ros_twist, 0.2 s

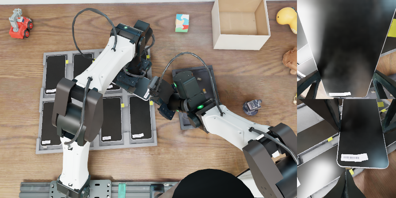R 296 9 80, 32 68 -66, 88 -48 -7, 0. L 357 71 85, -11 -4 -99, 87 -49 -8, 76. Camera 18 15 885, 33 1 -94, 0 -100 -2

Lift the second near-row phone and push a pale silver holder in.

right_twist: {linear: {x: 0.006, y: 0.010, z: -0.002}, angular: {x: 0.00, y: 0.00, z: 0.00}}
right_gripper: {position: 0.000}
left_twist: {linear: {x: 0.000, y: 0.000, z: 0.000}, angular: {x: 0.00, y: 0.00, z: 0.00}}
left_gripper: {position: 0.060}
